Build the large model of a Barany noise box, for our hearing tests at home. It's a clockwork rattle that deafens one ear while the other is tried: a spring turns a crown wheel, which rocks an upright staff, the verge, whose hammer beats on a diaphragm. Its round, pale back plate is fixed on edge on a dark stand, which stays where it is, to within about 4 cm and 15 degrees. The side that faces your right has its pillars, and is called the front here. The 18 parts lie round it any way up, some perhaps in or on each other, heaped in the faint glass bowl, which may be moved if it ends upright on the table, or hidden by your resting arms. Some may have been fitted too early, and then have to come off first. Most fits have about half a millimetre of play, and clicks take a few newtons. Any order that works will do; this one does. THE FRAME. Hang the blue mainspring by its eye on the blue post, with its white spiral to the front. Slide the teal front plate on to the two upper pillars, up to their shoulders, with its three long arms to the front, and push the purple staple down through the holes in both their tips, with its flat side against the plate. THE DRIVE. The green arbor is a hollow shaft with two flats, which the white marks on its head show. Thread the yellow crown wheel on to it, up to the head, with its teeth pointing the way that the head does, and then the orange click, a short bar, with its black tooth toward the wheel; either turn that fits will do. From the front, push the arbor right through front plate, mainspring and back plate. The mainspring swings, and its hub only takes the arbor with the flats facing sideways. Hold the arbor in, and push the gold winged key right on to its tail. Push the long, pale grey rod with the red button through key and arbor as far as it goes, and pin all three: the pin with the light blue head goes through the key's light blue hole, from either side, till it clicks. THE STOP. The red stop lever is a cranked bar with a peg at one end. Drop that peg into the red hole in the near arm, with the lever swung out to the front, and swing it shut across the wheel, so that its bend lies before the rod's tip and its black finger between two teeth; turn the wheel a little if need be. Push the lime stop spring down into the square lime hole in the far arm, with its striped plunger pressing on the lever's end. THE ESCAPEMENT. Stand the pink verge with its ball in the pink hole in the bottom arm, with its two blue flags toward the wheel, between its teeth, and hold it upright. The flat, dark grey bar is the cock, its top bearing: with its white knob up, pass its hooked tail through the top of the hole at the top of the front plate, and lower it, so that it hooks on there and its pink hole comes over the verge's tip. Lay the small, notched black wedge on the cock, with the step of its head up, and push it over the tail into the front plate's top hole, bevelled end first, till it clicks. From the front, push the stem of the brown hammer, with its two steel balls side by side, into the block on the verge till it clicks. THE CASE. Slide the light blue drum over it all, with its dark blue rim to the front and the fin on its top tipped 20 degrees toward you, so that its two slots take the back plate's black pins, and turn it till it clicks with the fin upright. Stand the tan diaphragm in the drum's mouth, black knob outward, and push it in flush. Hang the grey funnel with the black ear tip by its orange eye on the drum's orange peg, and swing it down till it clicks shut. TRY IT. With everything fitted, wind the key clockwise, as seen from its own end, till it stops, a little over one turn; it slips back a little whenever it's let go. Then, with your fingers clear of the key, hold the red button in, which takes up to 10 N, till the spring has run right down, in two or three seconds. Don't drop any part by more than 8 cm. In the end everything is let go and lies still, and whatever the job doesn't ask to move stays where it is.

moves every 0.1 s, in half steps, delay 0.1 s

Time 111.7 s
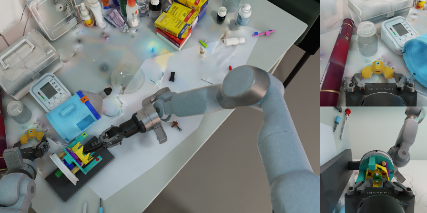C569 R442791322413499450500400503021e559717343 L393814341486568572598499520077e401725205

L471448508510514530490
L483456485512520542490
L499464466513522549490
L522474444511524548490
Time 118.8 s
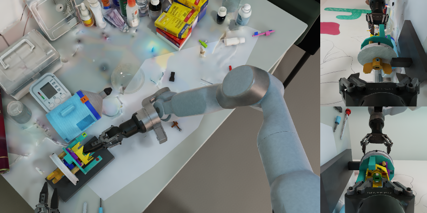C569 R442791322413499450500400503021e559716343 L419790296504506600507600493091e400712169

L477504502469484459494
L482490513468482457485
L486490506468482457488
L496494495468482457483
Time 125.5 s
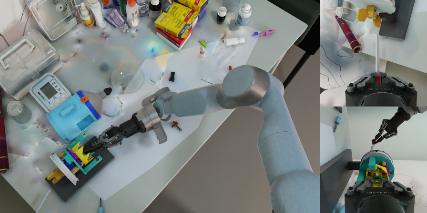C569 R442791322413499450500400503022e559716343 L405792272446565554555575463009e396671218

L454498515531526541491
L460498518532526539491
L469500518535526538491e469630349
L469498516537524537491e483630327
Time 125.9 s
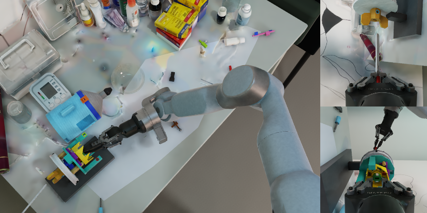C569 R442791322413499450500400503022e559716343 L400791278448533579524594476009e395690213

L477500515538522535491
L491498522542524533491
L504502522524512519491e523576442
L507504522505498507491
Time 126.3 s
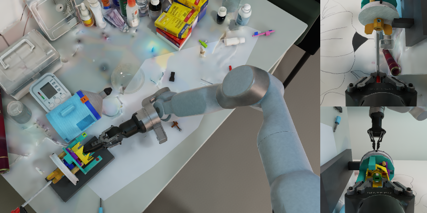C569 R442791322413499450500400503022e559716343 L399792281457503590502600498009e395710192

L515492523
L511496510e504506493
Le502502487
hold
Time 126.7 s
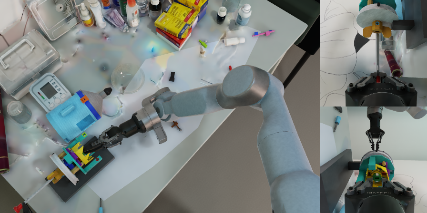C569 R442791322413499450500400503022e559716343 L401791284456502590502600499009e396714190

hold
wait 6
L487500486
L472500475
L451506495482496491491e493456447
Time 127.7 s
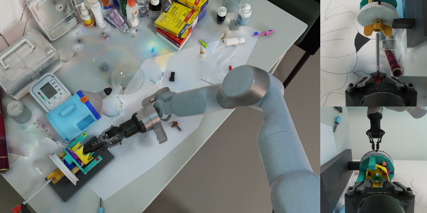C569 R442791322413499450500400503022e559716343 L399791282456502590503600499009e396711187

L440512525465494480491e490428445
L455496571473494477491
L484502602480496478491
L496512613480498481491
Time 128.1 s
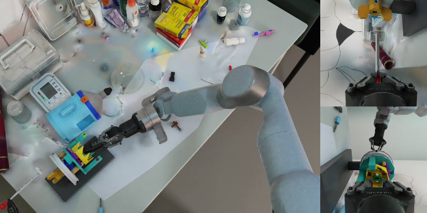C569 R442791322413499450500400503022e559716343 L389795290454526585516596479009e394703183

L497512615483498485491
L494524609481498484491
L493532606480500481491
L491548588480500478491
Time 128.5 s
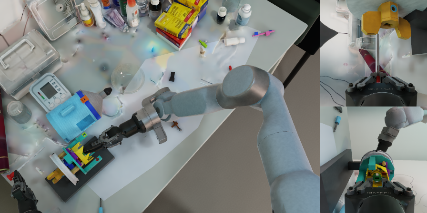C569 R442791322413499450500400503022e559716343 L390801314460547578531588463009e393701200

L492564568478498477491
L490560533488498489491
L488544514
L493542496
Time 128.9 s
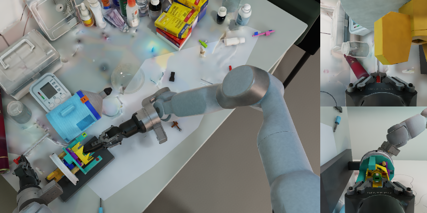C569 R442791322413499450500400503022e559716343 L389811323464558573540580456009e394702210

L498530499
L498518504
L499516502e504498518
L499508502e501494516
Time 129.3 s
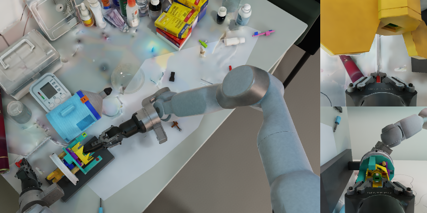C569 R442791322413499450500400503022e559716343 L389817322464558573540580456009e395705213

hold
hold
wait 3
L500498500500500500515
L500500500500500500515
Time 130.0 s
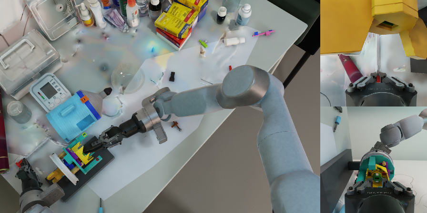C569 R442791322413499450500400503022e559716343 L388817323464558573540580456010e395704214

L500500500500500500513
hold
hold
hold
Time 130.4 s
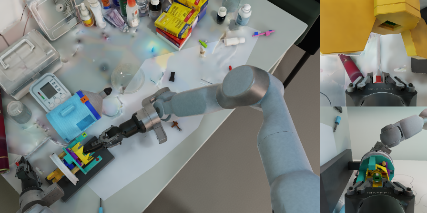C569 R442791322413499450500400503022e559716343 L388817323464558573540581456023e395703213

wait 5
L509490487
L515478474
L522470462496502491500
L524466461490502484500
L516472481481504468500
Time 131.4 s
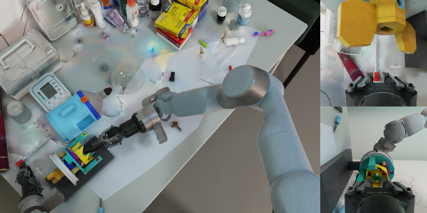C569 R442791322413499450500400503022e559716343 L391812316467563571544576453023e393698209

L513486502474506453500
L485480524474504451500
L473486527471502451500
L467484539472502454496
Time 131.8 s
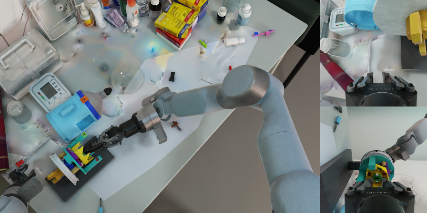C569 R442791322413499450500400503022e559716343 L395812316495582557563547438023e392689208

L464488540474502455495
L459490535474502455500
L457492532472500454500
L460496522483498476500
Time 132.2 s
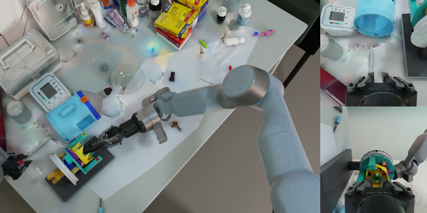C569 R442791322413499450500400503022e559716343 L395810323534587535570502428019e396690224

L460496513496494498500
L481498497
hold
hold
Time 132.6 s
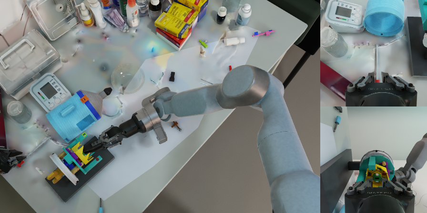C569 R442791322413499450500400503022e559716343 L390810324534587535571500430018e399694231

hold
hold
hold
hold
